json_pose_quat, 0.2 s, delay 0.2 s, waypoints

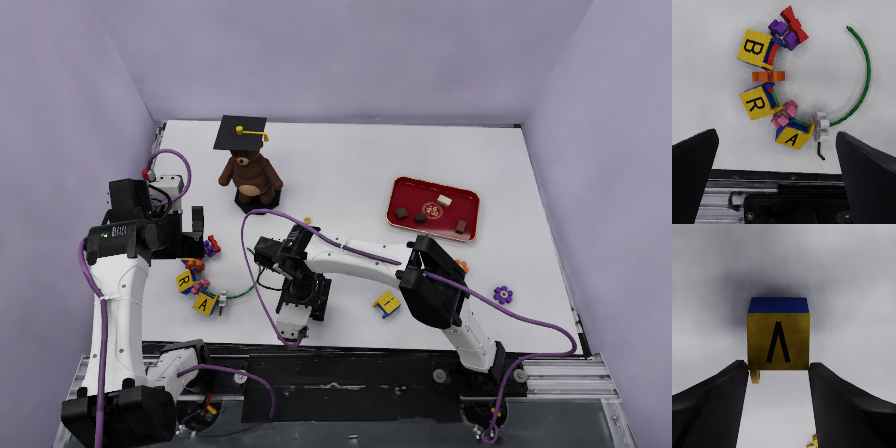R 171 72 54, -16 3 -99, 17 99 0, 42. L 227 335 198, 57 0 -82, 0 -100 0, 87. Camera -172 12 949, 52 0 -86, -1 -100 0
{"right": {"position": [0.171, 0.072, 0.054], "rotation": [0.081, -0.086, -0.993, -0.009], "gripper": 0.042}, "left": {"position": [0.227, 0.335, 0.198], "rotation": [0.000, -0.954, -0.002, -0.299], "gripper": 0.087}}

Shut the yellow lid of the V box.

{"right": {"position": [0.165, 0.072, 0.053], "rotation": [0.143, -0.074, -0.987, -0.009], "gripper": 0.041}, "left": {"position": [0.226, 0.335, 0.197], "rotation": [0.003, -0.953, -0.001, -0.303]}}
